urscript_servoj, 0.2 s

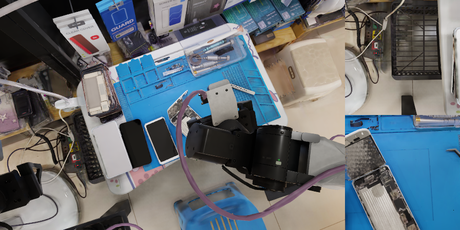R joints 61 80 66 -59 29 55, 210 -95 195, 54 0 -84, 3 -100 2, 89. L joints 12 60 66 -76 4 11, 208 340 240, 36 -1 -93, -1 -100 0, 77. Camera 156 23 745, 15 -5 -99, -30 -95 0
servoj([1.0668, 1.3932, 1.1437, -1.0265, 0.4977, 0.9585]) # right
rq_move(1) # right
servoj([0.2020, 1.0439, 1.1590, -1.3239, 0.0771, 0.1918]) # left
rq_move(37) # left

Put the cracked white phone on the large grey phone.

servoj([1.0116, 1.2648, 1.1292, -1.0735, 0.4164, 0.8633]) # right
rq_move(0) # right
rq_move(39) # left
